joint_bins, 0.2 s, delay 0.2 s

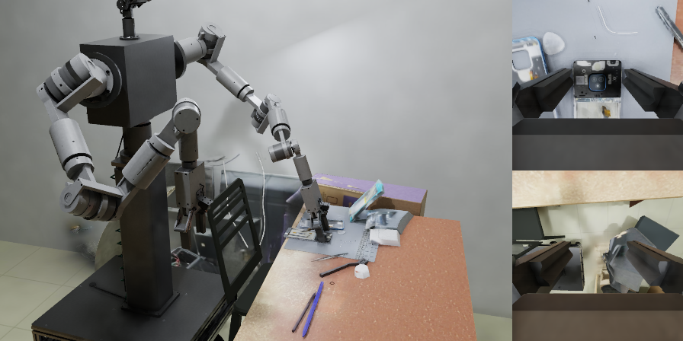R joints 130 -51 -81 -100 53 139 27, 397 -473 263, 1 2 -100, 2 -100 -2, 74. L joints 30 90 -10 -44 -46 60 -73, 606 148 18, 33 1 -94, 4 -100 0, 71. Camera 985 -1612 919, -32 88 -34, 94 34 0

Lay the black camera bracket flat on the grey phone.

128 128 128 128 128 128 128 255 126 125 126 120 129 134 126 255
